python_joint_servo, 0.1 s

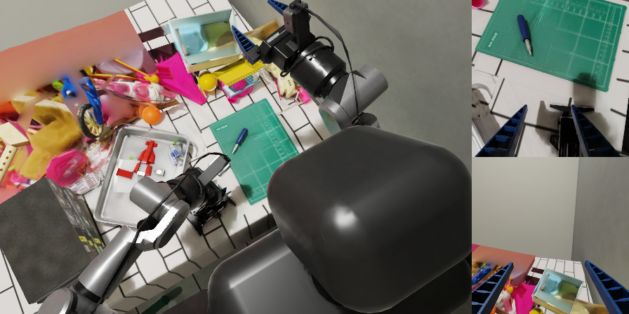R joints -15 -19 -1 -139 168 -58 100, 502 -176 409, 97 21 -9, 21 -98 -1, 101. L joints -33 52 -55 -117 -124 -53 -76, 293 53 65, 14 -51 -85, -96 -27 0, 62. Camera 97 95 1004, 24 -13 -96, -49 -87 0
right.servo_j([-0.270, -0.339, -0.020, -2.433, 2.926, -1.007, 1.751])
right.gripper.move(0.101)
left.servo_j([-0.584, 0.913, -0.954, -2.039, -2.160, -0.924, -1.334])
left.gripper.move(0.062)

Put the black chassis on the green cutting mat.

left.servo_j([-0.497, 0.988, -0.915, -2.086, -2.120, -0.885, -1.250])
